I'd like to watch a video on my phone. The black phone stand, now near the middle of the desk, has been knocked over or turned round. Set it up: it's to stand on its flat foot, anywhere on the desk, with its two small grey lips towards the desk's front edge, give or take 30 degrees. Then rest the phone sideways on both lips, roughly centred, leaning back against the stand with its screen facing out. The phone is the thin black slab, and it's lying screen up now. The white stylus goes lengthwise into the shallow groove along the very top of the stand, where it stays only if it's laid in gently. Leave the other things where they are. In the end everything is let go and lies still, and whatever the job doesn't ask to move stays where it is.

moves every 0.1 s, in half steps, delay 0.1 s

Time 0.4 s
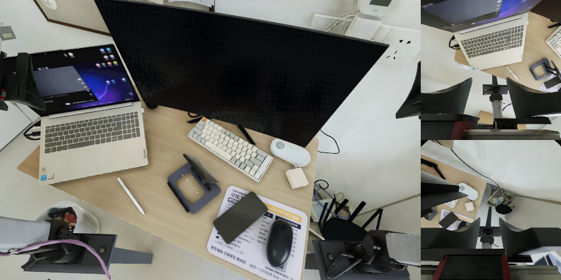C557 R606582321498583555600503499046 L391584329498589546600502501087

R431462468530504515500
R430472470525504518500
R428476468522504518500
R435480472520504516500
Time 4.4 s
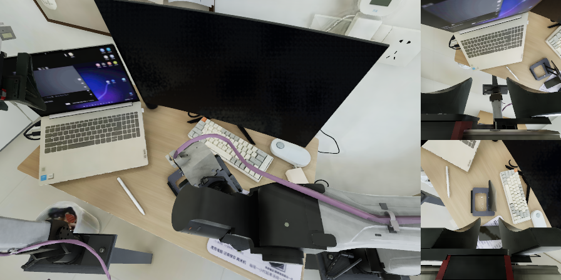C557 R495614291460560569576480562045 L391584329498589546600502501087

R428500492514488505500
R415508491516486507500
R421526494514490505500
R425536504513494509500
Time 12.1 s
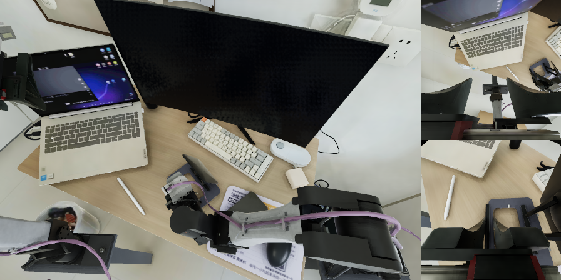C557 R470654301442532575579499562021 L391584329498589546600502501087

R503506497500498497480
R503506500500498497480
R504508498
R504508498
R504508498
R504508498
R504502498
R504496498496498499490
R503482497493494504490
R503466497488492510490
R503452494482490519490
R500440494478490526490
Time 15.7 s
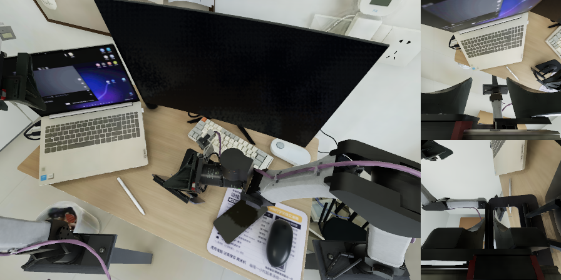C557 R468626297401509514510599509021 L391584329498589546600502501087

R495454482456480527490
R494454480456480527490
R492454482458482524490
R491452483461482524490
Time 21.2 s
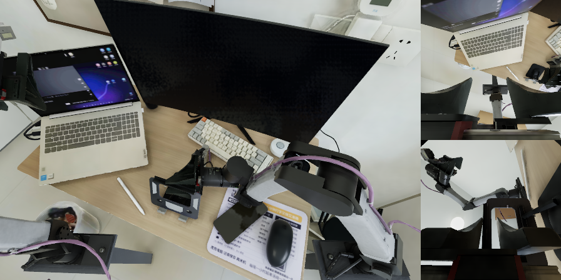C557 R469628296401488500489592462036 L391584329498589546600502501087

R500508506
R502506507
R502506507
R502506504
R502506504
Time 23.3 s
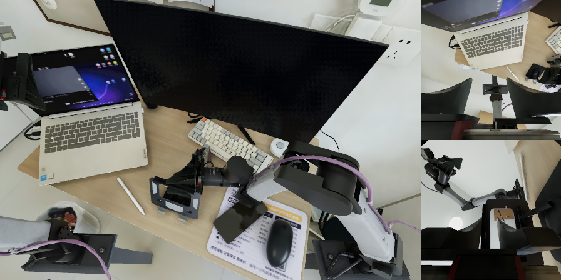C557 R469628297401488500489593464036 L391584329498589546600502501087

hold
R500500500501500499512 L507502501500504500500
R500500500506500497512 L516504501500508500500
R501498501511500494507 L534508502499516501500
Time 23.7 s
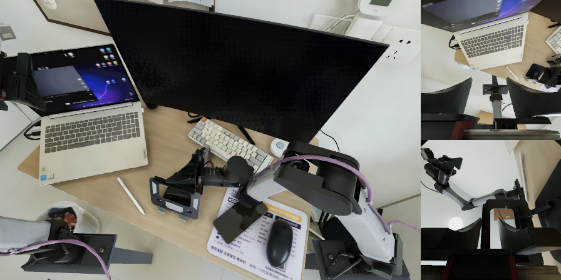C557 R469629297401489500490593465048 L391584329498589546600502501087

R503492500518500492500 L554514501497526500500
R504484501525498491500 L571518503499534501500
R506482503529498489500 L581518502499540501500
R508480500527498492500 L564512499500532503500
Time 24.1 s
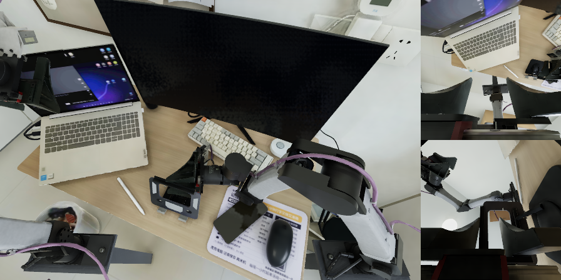C557 R469630298400495500495596471049 L400587330504590544599502487087

R511480505528496491500 L564512499501532501500
R517480511528496488500 L571514501501536501500
R517480511525496491500 L562512498500532500500
R522474515526494486500 L565514498499534501500
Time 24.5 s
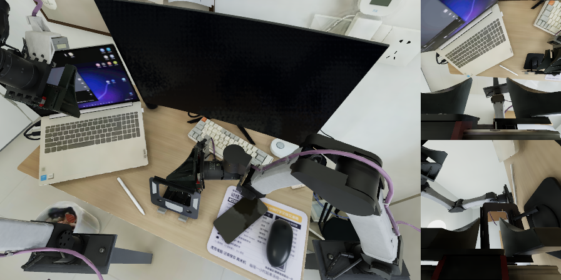C557 R470631301400505500504598483049 L413589331512590542595503467087

R524466512525492482500 L574518500499538501500
R521442504527490492500 L565520501497534500500
R523414499530488495500 L568526503494534500500
R527414495528486488500 L575528505496538502500
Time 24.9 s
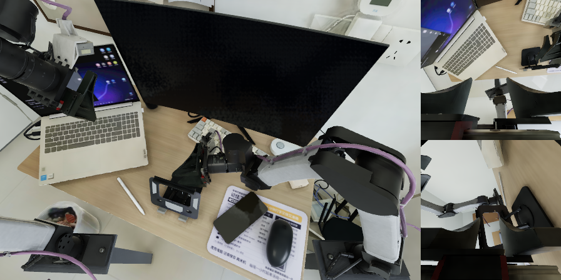C557 R474634304402522500522597488049 L423590331518590540588504452087

R520414497527488495500 L568524503496534502500
R525394494531488499500 L569526502494534500500
R535394483528488493500 L575526502496538502500
R532402483527490498500 L568522503497534500500
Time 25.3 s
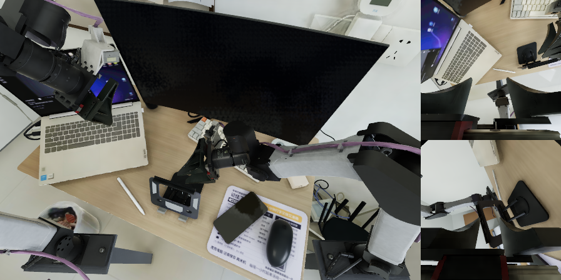C557 R480631303406535498535593493049 L432594331523591535579504439087

R535398480530492503500 L569520499497530500500
R547410473527496501500 L575520496497526500500
R550422473523498499500 L573518495496524499500
R560434466523502499500 L573520492496518499500
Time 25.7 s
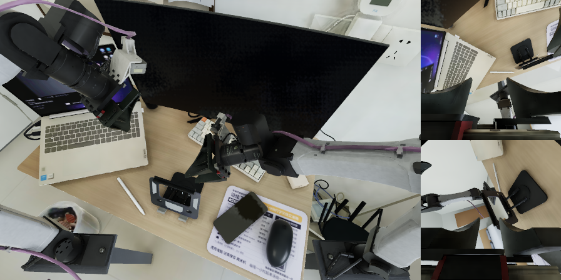C557 R488618299409541498541591505049 L445599330527592527567502426087

R568454460520502497500 L575520488497510497500
R573464454518504495500 L580522482497508497500
R572460452518504495500 L577528476494500500500
R573460451518504495500 L574536474493494504500
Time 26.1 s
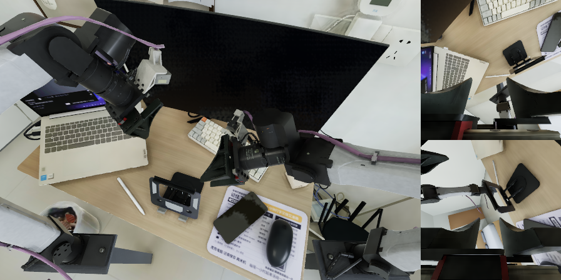C557 R498614294411545503545589510049 L456602327530592524561501421087

R573462451518502495500 L574542471492490506500
R548472463516500498500 L549530480493490504500
R547476462514500497500 L548532481495488506500
R559484454512500493500 L555532480496488504500
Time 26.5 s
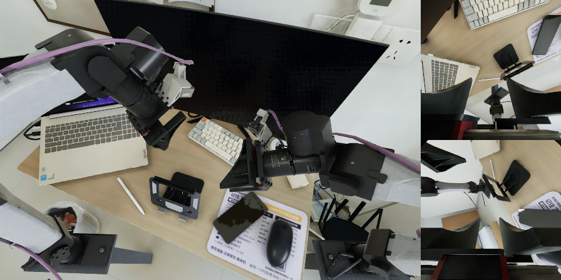C557 R509609289413548509549586515049 L467607322527594520562498422087

R575480447514500494500 L571540474496490504500
R548474463514498500500 L552528483497492503500
R550480464513498498500 L552526483499490504500
R560494460510498493500 L560524482500488503500
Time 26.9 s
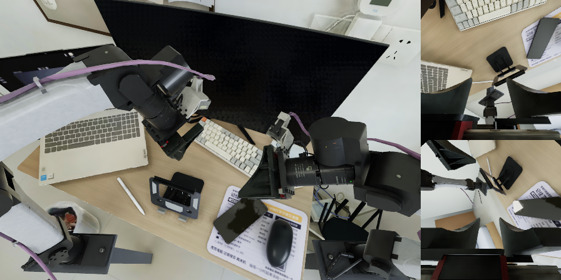C557 R519607284416552513554582518049 L475613318524596517564497423087

R575488452514500494500 L577530476500490503500
R551482466514498500500 L556522484500490503500
R553488467513498498500 L555522485501490501500
R561498464510498493500 L562522487501490501500
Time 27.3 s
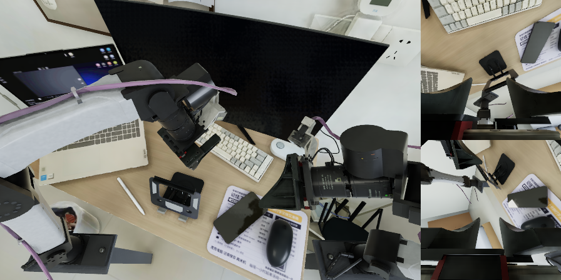C557 R530605278418555516557579522049 L485618313521597516566498425087

R577494459512498493500 L576530478503490503500
R551488471513498498500 L557524483502492504500
R553490473511498497500 L555526480503492503500
R564494470510500493500 L559524478504492501500
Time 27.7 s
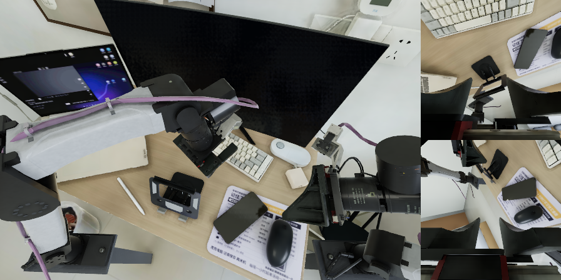C557 R540605273421558518561575525049 L494623310519597515567498426087

R574486465511500494500 L568530468503494503500
R566472474516500501500 L572536458
R556466478517500502500 L566538453503498503500
R550468481516500501500 L562534451
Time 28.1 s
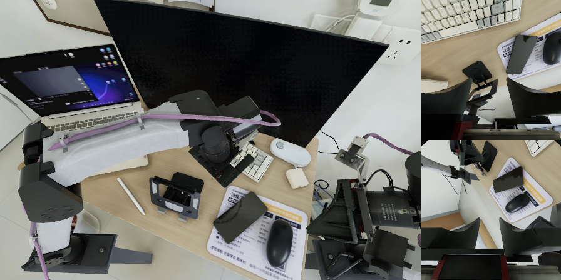C557 R552606267425563520566570527049 L505629303518597515567499426087

R539470485514500502500 L561532447503500500500
R528472491513500507500 L558534444504502498500
R522476491510498507500 L555534442504504498500
R515478492509498505500 L551538449504504498500
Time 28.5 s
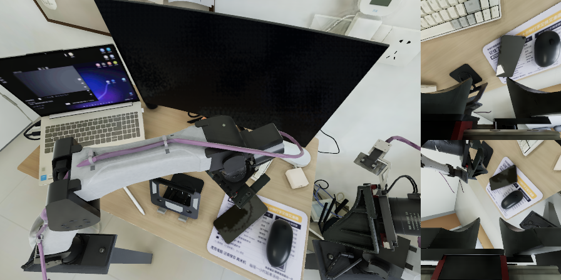C557 R558605266427565523569567528049 L514634293518597515564500423087

R507476490507496507500 L544538459504504498500
R504476490506496508500 L534536469
R503478491504498507500 L528528479504500498500
R501478490503498508500 L524526484
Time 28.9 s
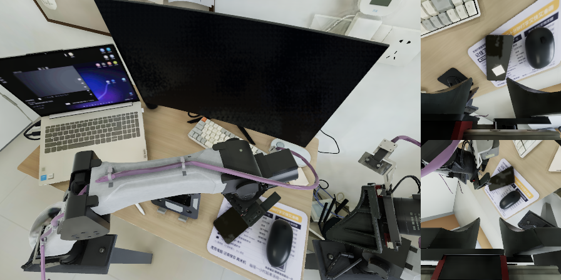C557 R559605266428565524569566529049 L519639286519597514562499421087

R503478491503498508500 L518526490504500498500
R501480490503498508500 L512528490
R502480489503496508500 L505534491503500506500
R503480491503498508500 L501540490502500507500
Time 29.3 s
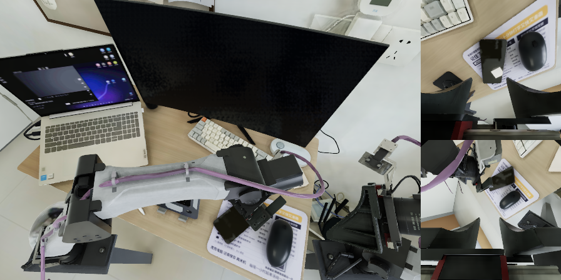C557 R559605266428565524569566529049 L522640285522596515561498421087

R501480490503498508500 L500536492502500507500
R501480490503498508500 L498534493503500506500
R503480491503498508500 L497534494503500506500
R503480491503498508500 L496534496502500507500
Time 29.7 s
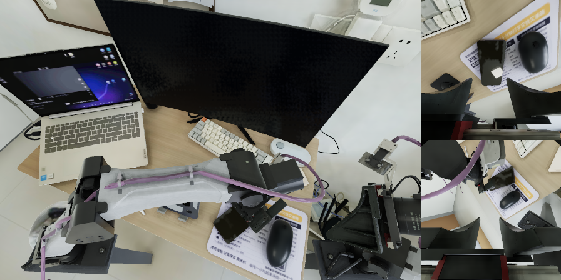C557 R559605266428565524569566530049 L523643284522596515561498421087

R502480489503498508500 L496526496503500506500
R502480489503498508500 L496524496
R501480490503498508500 L494522497503500506500
R501480490503498508500 L496518496503500506500
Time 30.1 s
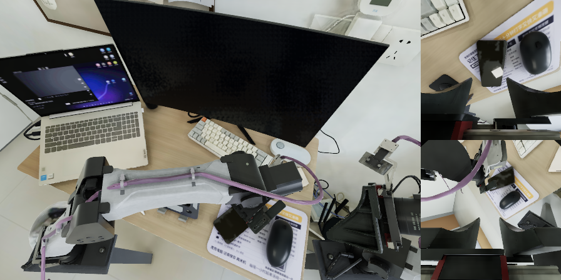C557 R559605266427564524569566530049 L522644284521597515561499421087

R501480490503498508500 L497516497
R501480490503498508500 L497516497
R501480490503498508500 L497516497
R501480490503498508500 L497516497
R501480490503498508500 L497516497
R501482493502498507500 L497516497
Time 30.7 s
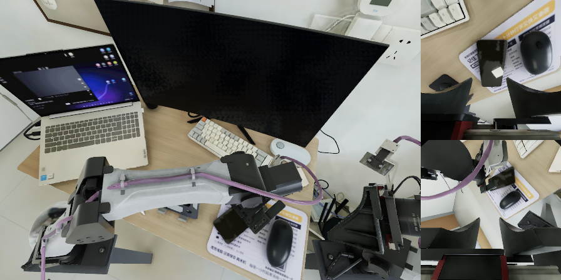C557 R559604265426563524567567531049 L522644284521597515561499421087

R500488494 L497516497
R501494496 L497516497
R500498497 L497516497
R500498497 L497516497
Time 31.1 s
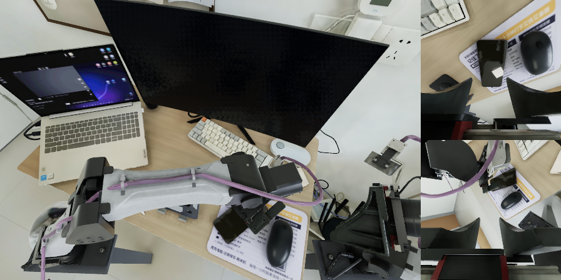C557 R559603265426562525567568531049 L522644284521596516561499421087

R500498497 L497516497
R500498497 L497514497
R501498496 L497508497
R500498497
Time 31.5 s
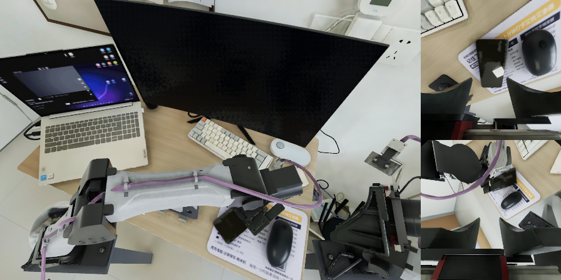C557 R559603265425562525567568531049 L522646284519597516561501421087

hold
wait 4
L503506497
L505514494
L504524493
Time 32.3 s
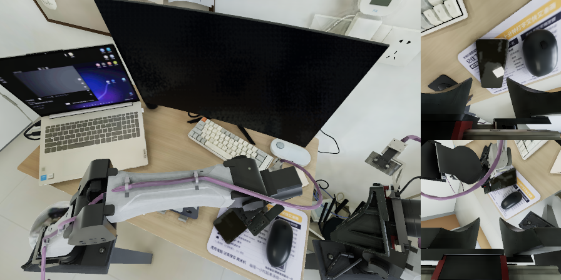C557 R559603265425562525567568531049 L523647283520597516561501421087

L501530493
L498530496
L499522499
L500518500
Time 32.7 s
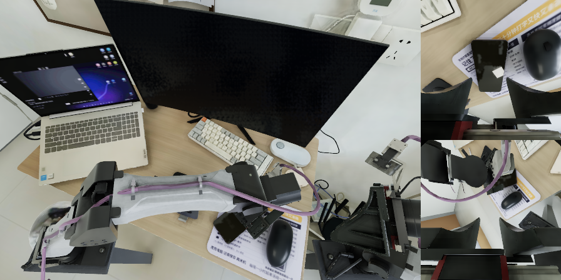C557 R559603265425562525566568531049 L523651282519597516561501421087

L500516500
L500518500
L497516500
L497514500
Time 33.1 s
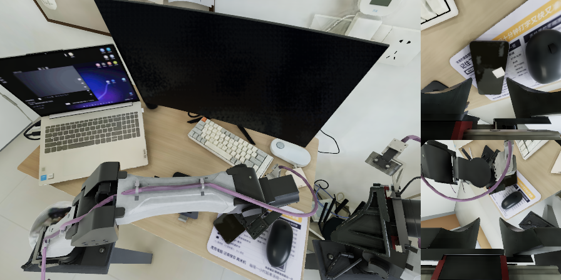C557 R559603265425562525566568531049 L523654282520597516561501421087

L500512500
L500506500
L500504500
hold
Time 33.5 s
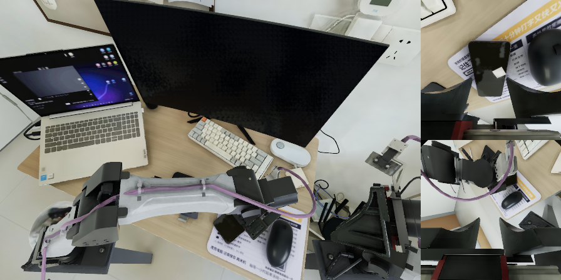C557 R559603265425562524566568531049 L523655282519597516561501421087

hold
hold
L500502500500500500460
L500502500500500500460
L499502501499500501460
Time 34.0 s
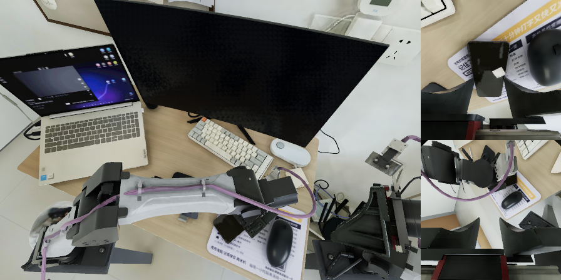C557 R559603265425562524566568531049 L523655282520597516561501421076

L499502501499500501460
L500500500500500500460
L500502500
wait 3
L499494501
L499488501
L497470500
L497452497501502501490
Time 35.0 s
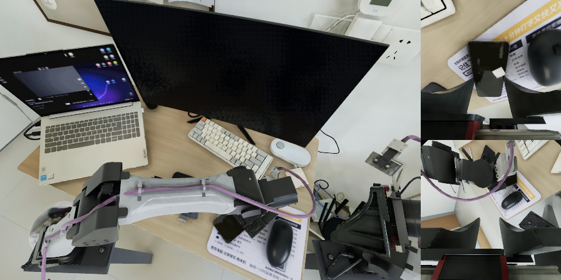C557 R559603265425562524566568531049 L523655282519597516561501421076

L490434490510504498490
L491418483517506494490
L478408471528510491490
L461396463538512489490
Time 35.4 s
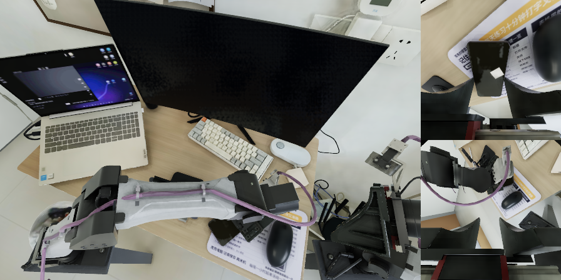C557 R559603265425562524566568531049 L517653278512597521558510419076

L477404478531508485490
L477408484536508482490
L466418484540510483490
L449418490546514486490
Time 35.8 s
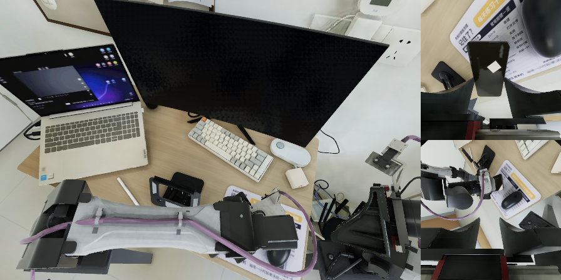C557 R559603265425562524566568531049 L510646272516592535551523417076

L454414487548518481490
L459416506548522481490
L460420523548526484490
L459426532549528489490
